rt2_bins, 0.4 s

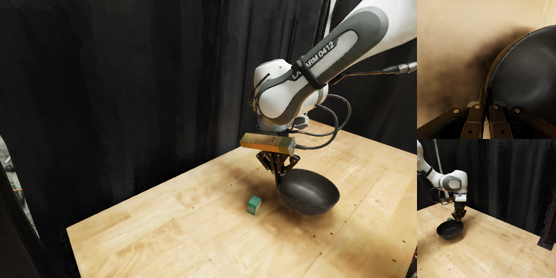R 563 73 52, -25 -7 -97, -93 -27 26, 5. Camera 262 568 481, 71 -52 -48, -58 -82 2

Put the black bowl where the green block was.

0 114 151 159 128 128 127 255
